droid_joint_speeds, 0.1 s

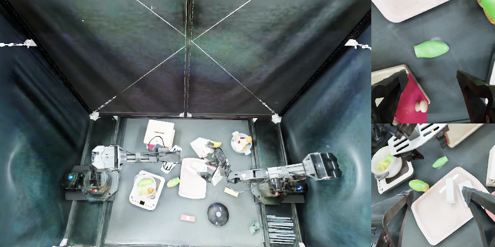R joints 3 -21 50 -76 23 116, 51 -88 185, 33 78 -54, 74 -57 -37, 69. L joints 11 21 4 15 75 -148, 119 92 63, 21 25 -95, -88 47 -7, 68. Camera -203 10 1244, 43 -1 -90, 1 -100 1

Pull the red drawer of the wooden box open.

[0.00, 0.00, 0.00, 0.00, 0.00, 0.00, 0.01, 0.05, 0.17, -0.17, -0.11, 0.16, -0.20, 0.01]
